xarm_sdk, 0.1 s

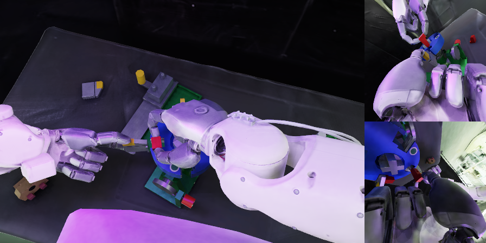R 360 93 252, -17 48 -86, -95 -32 1, 19, tips -42 -80 197, -39 -106 197, -21 -75 99, -2 -79 92, 15 -87 82. L 349 159 200, 6 -100 1, -1 -1 -100, 57, tips -53 65 200, -53 135 201, -20 75 102, 0 77 96, 19 83 84. Camera 187 3 796, 38 9 -92, 24 -97 0
right.set_servo_cartesian([360.0, 93.3, 251.9, 179.5, 30.4, -71.5])
right.set_gripper_position(172)
right.move_thumb(-42.3, -79.7, 196.9)
right.move_index(-39.5, -106.1, 197.5)
right.move_middle(-21.0, -75.3, 98.9)
right.move_ring(-2.2, -78.8, 92.5)
right.move_little(14.8, -87.0, 81.6)
left.set_servo_cartesian([349.4, 159.1, 200.2, -89.6, -0.3, -176.6])
left.set_gripper_position(505)
left.move_thumb(-53.3, 65.4, 200.2)
left.move_index(-53.2, 135.0, 201.1)
left.move_middle(-19.7, 74.7, 102.0)
left.move_ring(0.4, 76.5, 95.6)
left.move_little(18.7, 83.1, 84.4)

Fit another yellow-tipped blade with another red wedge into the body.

right.set_servo_cartesian([359.9, 93.3, 251.9, 179.4, 30.4, -71.4])
right.set_gripper_position(0)
right.move_thumb(-42.5, -79.3, 197.0)
right.move_index(-39.4, -105.9, 197.4)
right.move_little(14.7, -87.1, 81.6)
left.set_servo_cartesian([349.5, 157.5, 199.2, -89.8, -0.4, -176.6])
left.set_gripper_position(123)
left.move_thumb(-53.3, 65.2, 200.2)
left.move_middle(-19.8, 74.8, 101.9)
left.move_ring(0.3, 76.7, 95.5)
